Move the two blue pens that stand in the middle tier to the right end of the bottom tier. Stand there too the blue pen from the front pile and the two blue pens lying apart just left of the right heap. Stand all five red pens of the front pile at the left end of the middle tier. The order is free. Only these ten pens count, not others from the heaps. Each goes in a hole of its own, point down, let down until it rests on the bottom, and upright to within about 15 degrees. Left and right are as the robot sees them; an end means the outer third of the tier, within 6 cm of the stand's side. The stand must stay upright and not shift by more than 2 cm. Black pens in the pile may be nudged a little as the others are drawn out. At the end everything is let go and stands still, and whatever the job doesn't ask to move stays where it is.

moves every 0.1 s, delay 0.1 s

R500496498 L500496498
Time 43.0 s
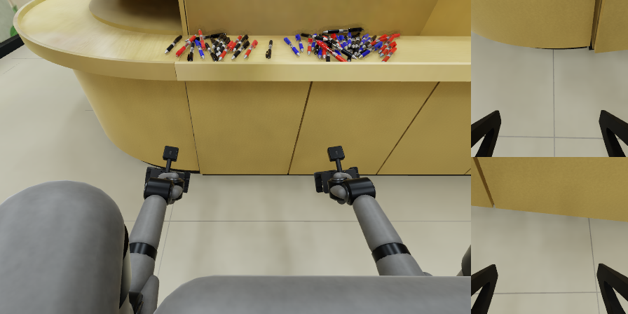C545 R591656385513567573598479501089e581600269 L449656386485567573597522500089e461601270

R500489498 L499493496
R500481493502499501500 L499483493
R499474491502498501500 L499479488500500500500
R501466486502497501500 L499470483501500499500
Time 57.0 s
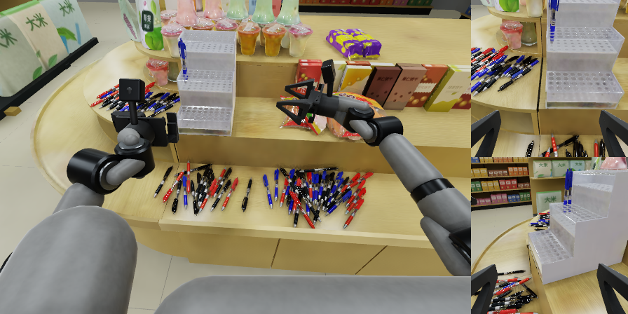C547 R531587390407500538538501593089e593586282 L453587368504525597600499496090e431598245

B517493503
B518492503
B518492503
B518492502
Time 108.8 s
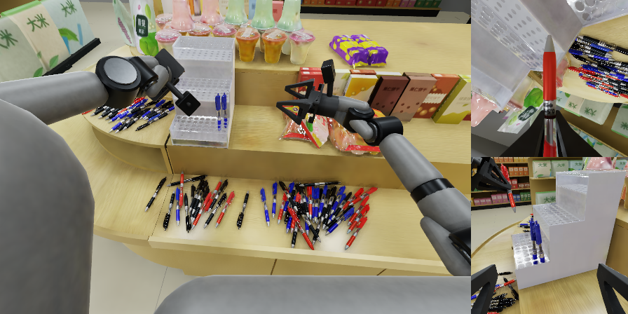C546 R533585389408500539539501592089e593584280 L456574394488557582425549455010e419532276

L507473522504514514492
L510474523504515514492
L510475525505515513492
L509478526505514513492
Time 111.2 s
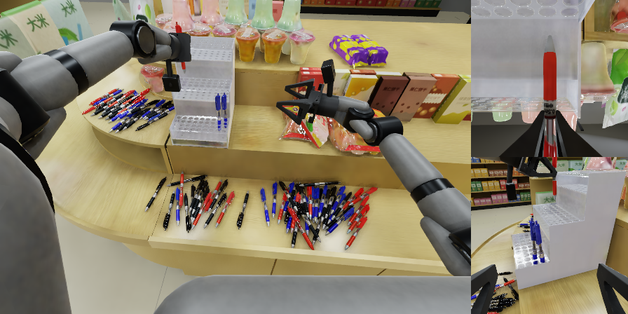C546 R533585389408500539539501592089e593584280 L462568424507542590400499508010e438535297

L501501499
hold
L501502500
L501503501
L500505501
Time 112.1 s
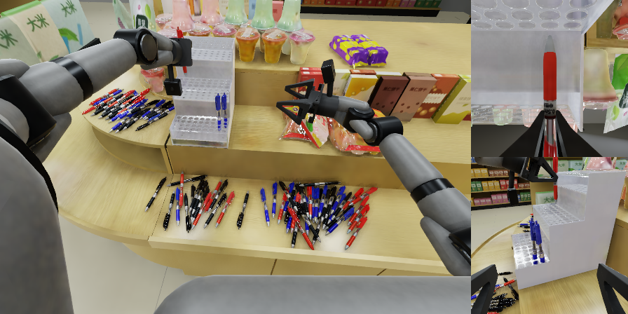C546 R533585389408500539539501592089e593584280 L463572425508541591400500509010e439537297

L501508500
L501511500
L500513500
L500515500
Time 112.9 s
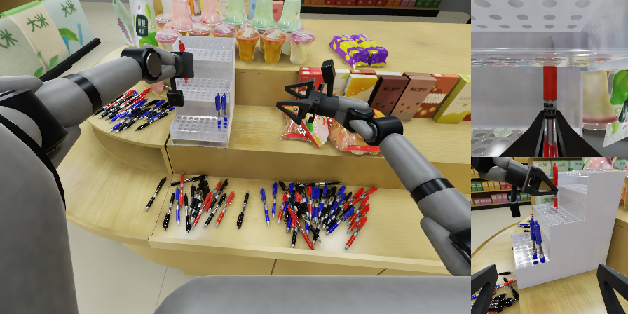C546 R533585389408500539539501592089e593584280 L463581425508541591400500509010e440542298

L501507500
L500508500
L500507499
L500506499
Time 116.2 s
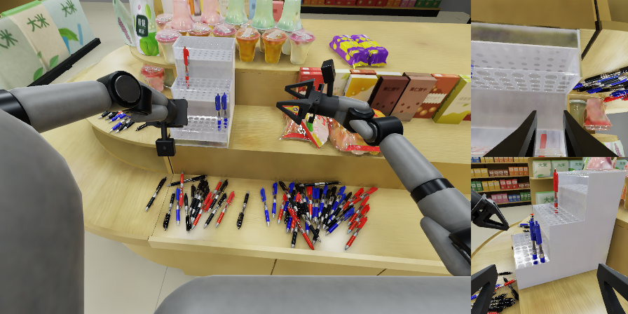C546 R533585389408500539539501592089e593584280 L460606383502576564400503500023e422534280

L495533480489497501500
L494533482489496501500
L499534482489497500500
L500534484489498499500
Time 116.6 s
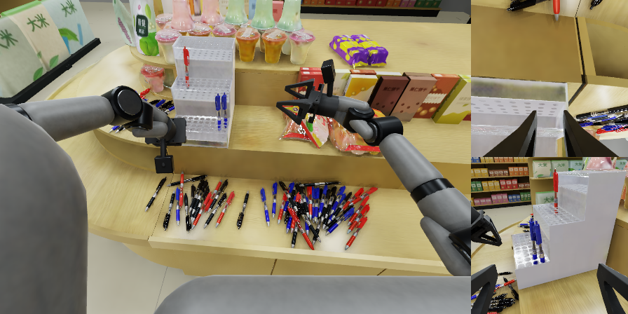C546 R533585389408500539539501592089e593584280 L457619376499585552400502496023e423538281

L499535485488497500500
L499534485489497500500
L501534488490498499500
L501533490490498499500
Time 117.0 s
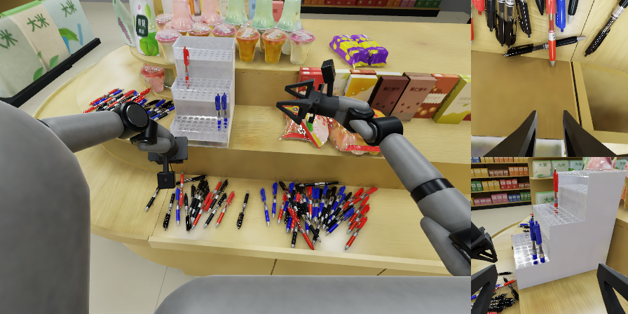C546 R533585389408500539539501592089e593584280 L456632371498592540400501493023e425543284

L501528493492498500500
L504522496494499500500
L503517498496499499500
L501514499
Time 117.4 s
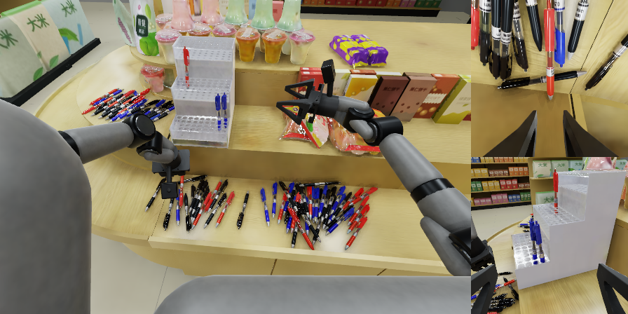C546 R533585389408500539539501592089e593584280 L456644368497596529401500490023e429550288

L500511499498500500500
L500506500
L502504501
L502504501
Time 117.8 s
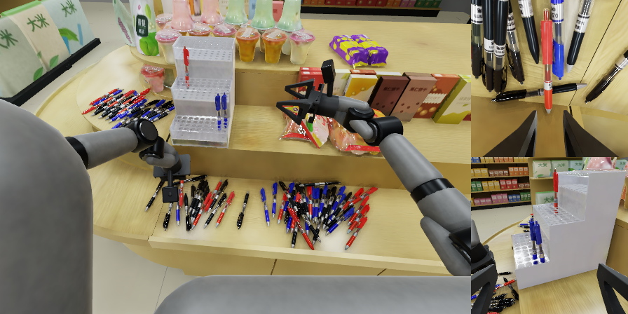C546 R533585389408500539539501592089e593584280 L456648367497596528401500490023e431552289

L501507500
L500506501
L500504502
L501503502
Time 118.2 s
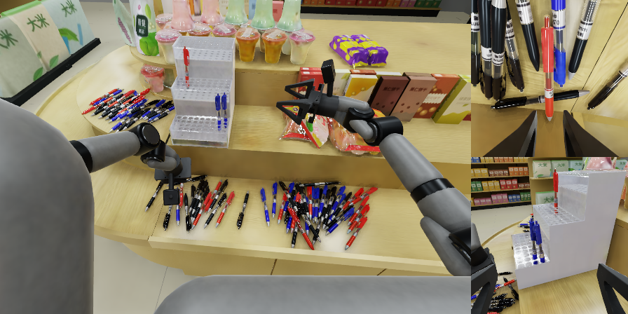C546 R533585389408500539539501592089e593584280 L456651367497596527400500490023e432554289

L501501502
hold
L500498502
L499498503
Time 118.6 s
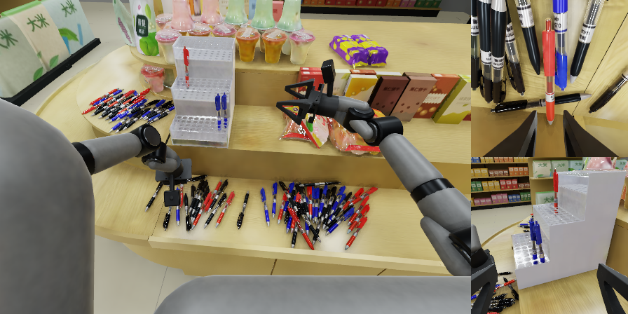C546 R533585389408500539539501592089e593584280 L456652367497596527400500491023e432555289

L500498502
hold
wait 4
L501501502
L501503503502499500500
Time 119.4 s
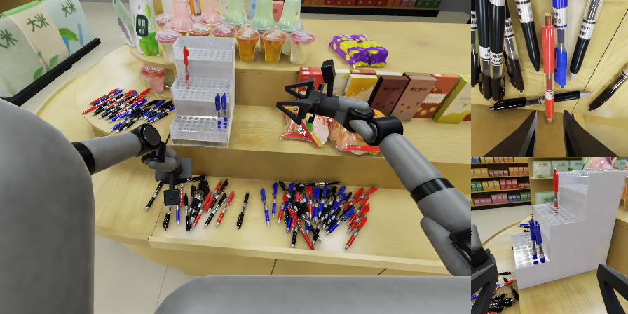C546 R533585389408500539539501592089e593584280 L456652368497596528400500490023e432555289

L502506504
L500509503502500501500
L502507503502500500500
L501506502
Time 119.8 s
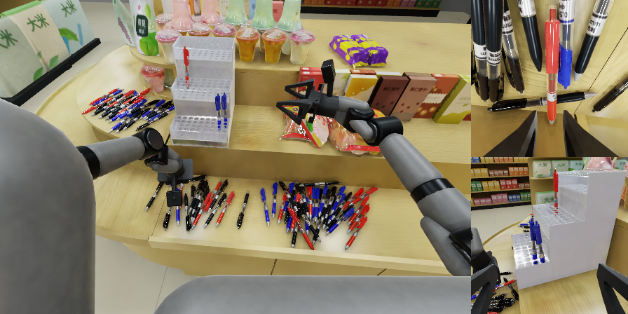C546 R533585389408500539539501592089e593584280 L457654369496595531401500489023e433557290

L499506502
L500506502501500500500
L501504500
L500504499
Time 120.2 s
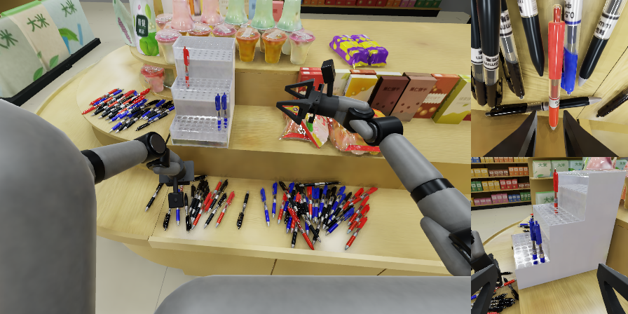C546 R533585389408500539539501592089e593584280 L457657370497595532401500489023e435559290

L498503500
hold
hold
hold
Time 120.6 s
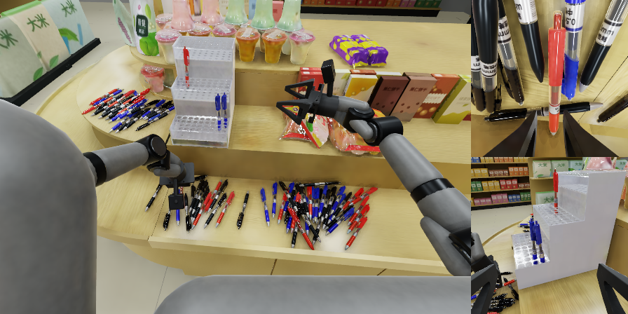C546 R533585389408500539539501592089e593584280 L457658370497595532401500489023e435559290

hold
L499500500
L500500500
L500502500
L500505500
L500507500
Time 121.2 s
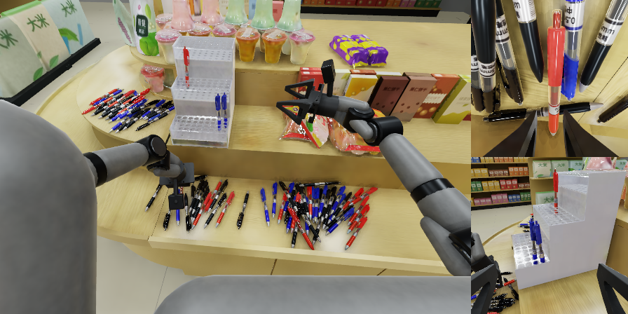C546 R533585389408500539539501592089e593584280 L457659370496595532401500489023e435560290

L501507499
L501504499
L501504500
L500505500
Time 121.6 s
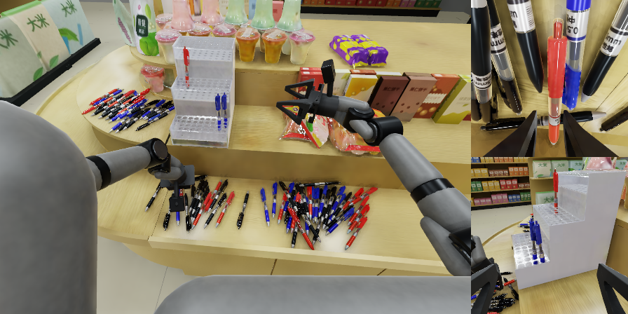C546 R533585389408500539539501592089e593584280 L457661370497595532401500489023e436561291

L501505499
L501503499
L500500500500500500477
L500499500501500500477
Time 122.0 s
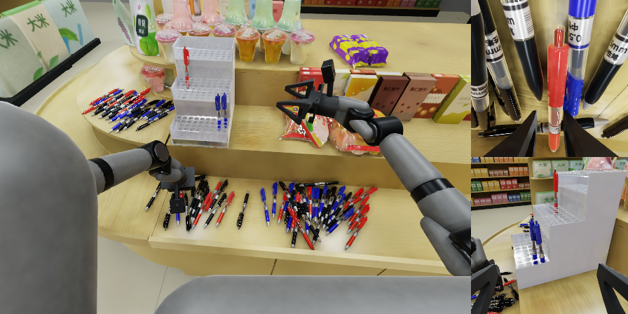C546 R533585389408500539539501592089e593584280 L457663370497595532401500489010e437562291

L500499500500500500491
L500500499500500500492
L499500499500500501492
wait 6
L500496500
L500494500
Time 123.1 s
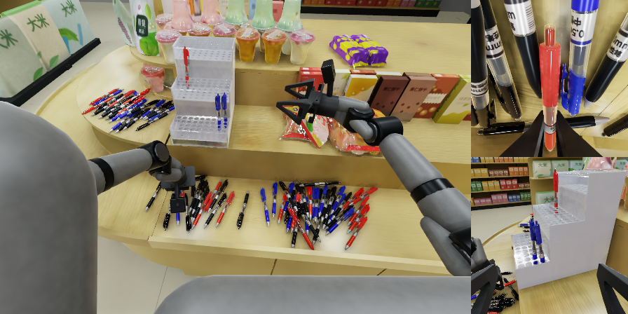C546 R533585389408500539539501592089e593584280 L457663370497594533401500489010e437562291

L500486500500499499492
L499481499500497497492
L497474498499494495492
L496469497499492493492
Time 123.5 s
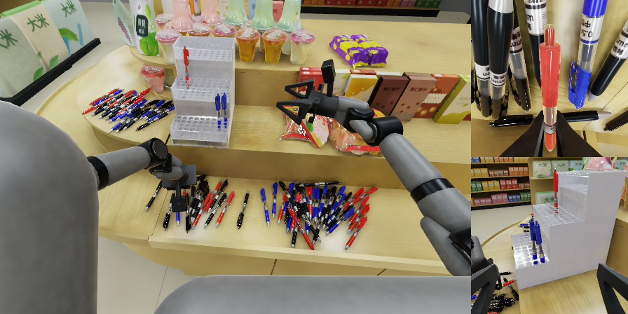C546 R533585389408500539539501592089e593584280 L459658369500595531401505485010e433559289

L497466495499490490492
L497466493499488488492
L495466493498486487492
L494465494498486487492
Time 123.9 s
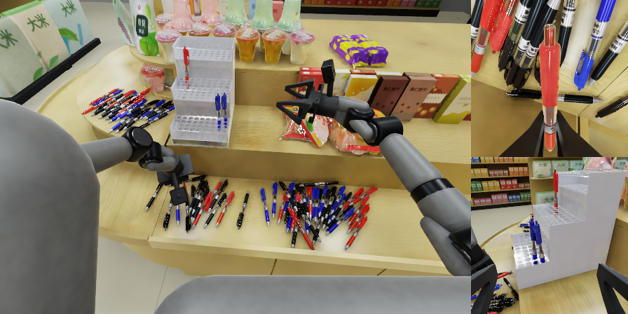C546 R533585389408500539539501592089e593584280 L461647365511595529406519473010e427553284

L495465496498486487492
L495463499499486487492
L495463500499486487492
L495463500498486487492
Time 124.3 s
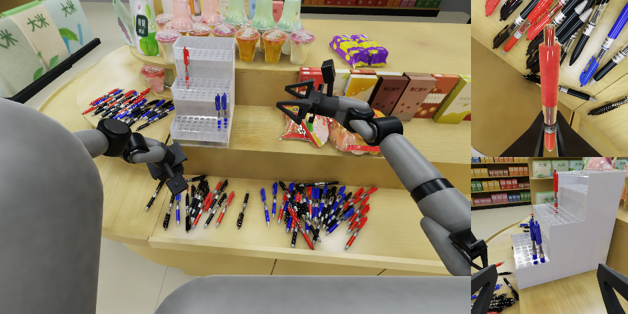C546 R533585389408500539539501592089e593584280 L461635362524593528418535455010e421546279

L494463502498486487492
L494463503499486487492
L494463504499486487492
L495463505499486486492
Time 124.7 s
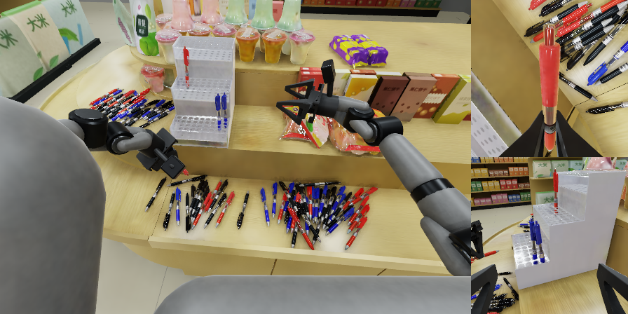C546 R533585389408500539539501592089e593584280 L460621362538587531439549437010e417539273

L495462508499486486492
L495462509499486486492
L495462511499486486492
L495462511499486486492
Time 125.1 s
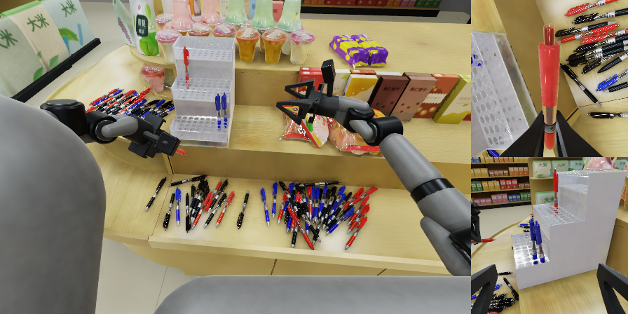C546 R533585389408500539539501592089e593584280 L460609364547581535460555427010e415534269

L494463513499486487492
L494464514499486487492
L495464515499486486492
L495464515499487486492
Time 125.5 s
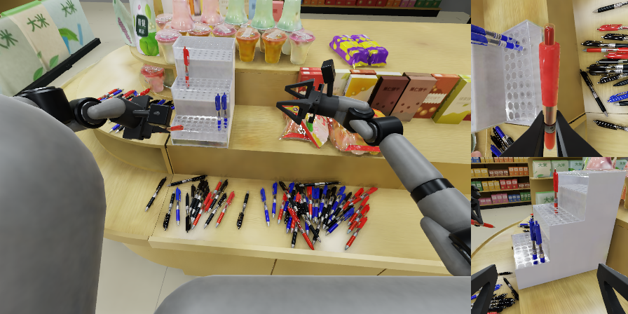C546 R533585389408500539539501592089e593584280 L458595369556570544490558419010e414530267

L495466517499487486492
L495466519499486486492
L495468521499486486492
L495468523499486486492
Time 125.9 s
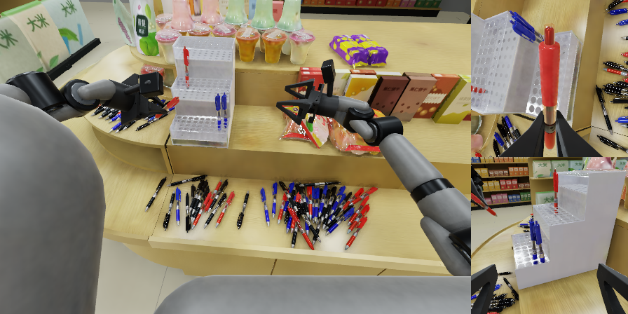C546 R533585389408500539539501592089e593584280 L458585375560562551513555418010e414528266

L496469525499486486492
L497471527499486485492
L499473528499486485492
L498475529499486485492
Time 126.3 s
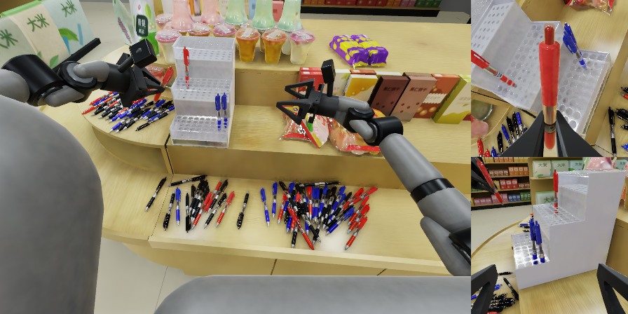C546 R533585389408500539539501592089e593584280 L456575384560552561539547421010e415529268

L499476530499486485492
L499478531499486486492
L501481532499486486492
L502483533499486485492
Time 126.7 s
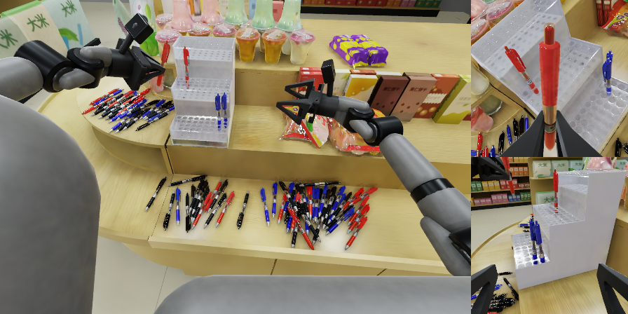C546 R533585389408500539539501592089e593584280 L455567397556541572565533431010e417533275

L503486533499487485492
L504489533498487485492
L505493533498486484492
L506495533498487485492
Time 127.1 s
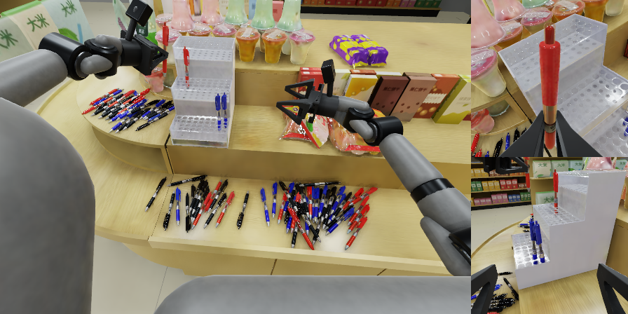C546 R533585389408500539539501592089e593584280 L456563410548532581582516445010e422539283

L506499529499489487492
L505504523499490489492
L504502513499494493492
L502508507498497496492
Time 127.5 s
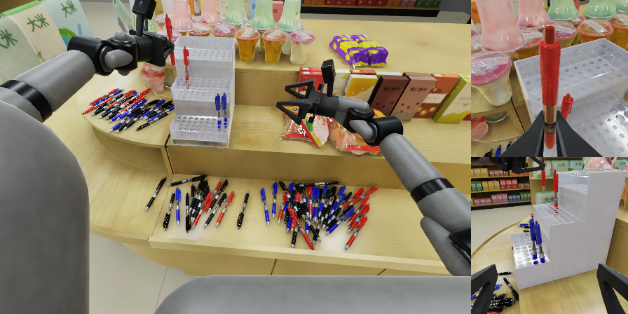C546 R533585389408500539539501592089e593584280 L459564419542527586589504455010e428544290

L498509506499497497492
L498510506500497497492
L499510503
L498506502
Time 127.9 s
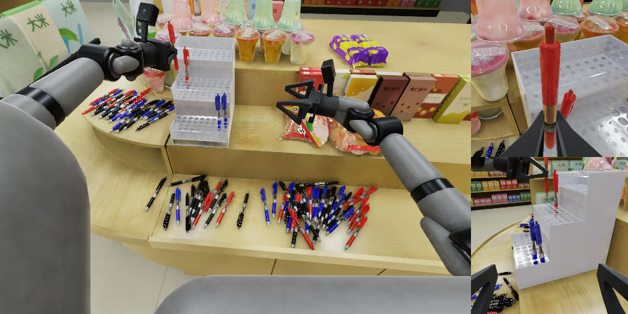C546 R533585389408500539539501592089e593584280 L459568420542527587590500457010e430546291

L497504502
L498503502
L498501502
L497502502
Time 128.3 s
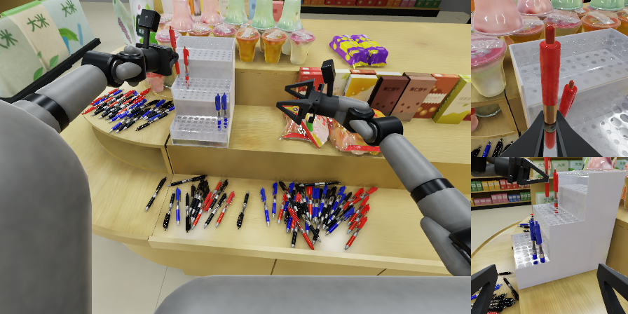C546 R533585389408500539539501592089e593584280 L459571420542527587590500457010e430548291

L497502502
L498501502
L498499502
L498497502
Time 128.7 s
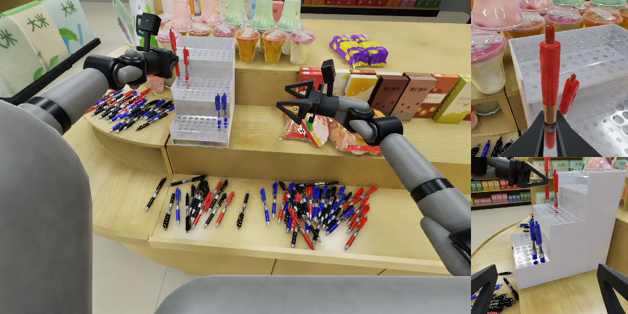C546 R533585389408500539539501592089e593584280 L459573420541527587590500457010e431549291

L498496502
L498496502
L498497501
L498497501
L499498500
hold
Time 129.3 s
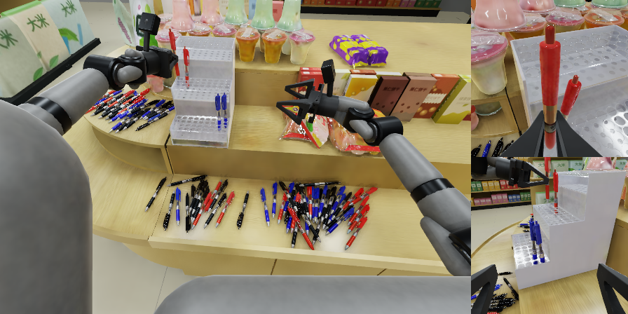C546 R533585389408500539539501592089e593584280 L458572420541526587591500458010e431549291

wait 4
L500499501
L501500501
L501502502500500501492
L501504502
L501505502
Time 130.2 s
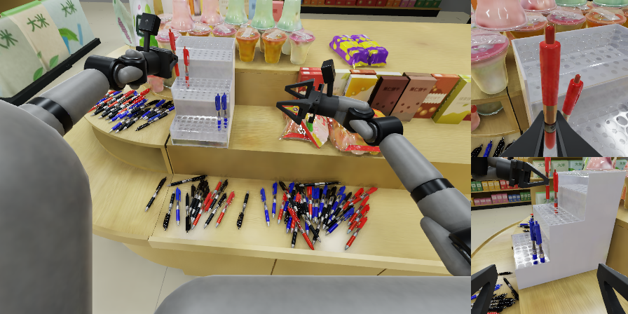C546 R533585389408500539539501592089e593584280 L458573421540526588591501458010e431549292

L501505501
L501506500
L501507500
L500511500
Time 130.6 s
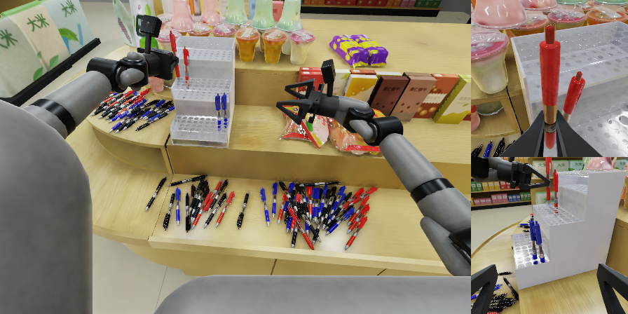C546 R533585389408500539539501592089e593584280 L458574421540526588591502458010e432550292

L501512500
L501515500
L501514500
L502511499
